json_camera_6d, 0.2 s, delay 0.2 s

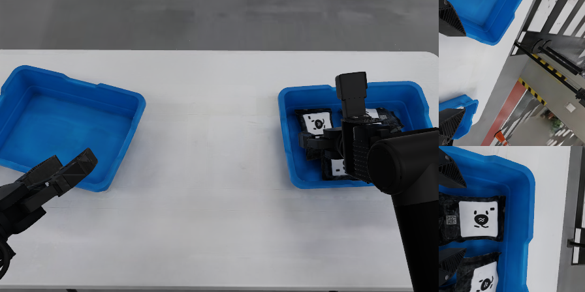R 225 -25 905, -7 -13 99, 99 -12 6, 82. L -225 14 678, 49 -55 68, 76 -12 -64, 96. Camera 845, 0 -46 -89
{"right": {"position": [0.225, -0.025, 0.905], "rotation": [-0.110, -0.984, -0.137, 0.991, -0.119, 0.057], "gripper": 0.082}, "left": {"position": [-0.225, 0.014, 0.678], "rotation": [-0.436, -0.827, -0.355, 0.758, -0.124, -0.640], "gripper": 0.096}}

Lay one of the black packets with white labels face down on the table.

{"right": {"position": [0.220, -0.032, 0.937], "rotation": [-0.109, -0.985, -0.135, 0.991, -0.118, 0.060], "gripper": 0.082}, "left": {"position": [-0.225, 0.014, 0.678], "rotation": [-0.435, -0.827, -0.355, 0.758, -0.124, -0.640], "gripper": 0.096}}
